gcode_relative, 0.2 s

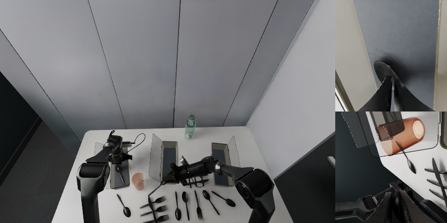R 244 23 158, -10 90 -43, -25 -44 -86, 6. L 381 305 41, -13 11 -98, 10 -99 -13, 0. Camera -62 36 976, 68 -4 -73, -5 -100 1

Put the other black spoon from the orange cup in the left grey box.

T1 G91 G1 X0.0 Y0.0 Z0.0 A0.0 B0.0 C0.0 S0.0
T2 G91 G1 X-0.2 Y-0.2 Z0.8
